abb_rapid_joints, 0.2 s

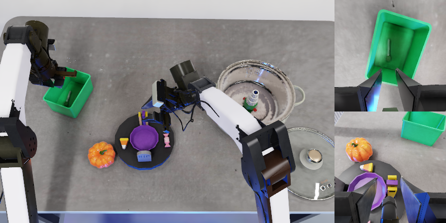R joints 28 122 97 -34 -45 -52, 393 36 106, -3 78 -63, 100 4 0, 38. L joints 2 136 139 -84 3 7, 486 314 117, 11 -3 -99, -9 -100 2, 23. Camera -39 -15 904, 48 -2 -88, -1 -100 1
T_ROB_R: MoveAbsJ [28.1,121.6,96.7,-33.9,-44.6,-52.5], vmax, fine, tool0;
T_ROB_R: g_MoveTo 37.7;
T_ROB_L: MoveAbsJ [1.6,136.0,139.1,-84.4,2.5,7.1], vmax, fine, tool0;
T_ROB_L: g_MoveTo 22.8;

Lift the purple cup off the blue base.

T_ROB_R: MoveAbsJ [28.6,122.2,96.3,-32.4,-43.5,-51.1], vmax, fine, tool0;
T_ROB_R: g_MoveTo 38.0;
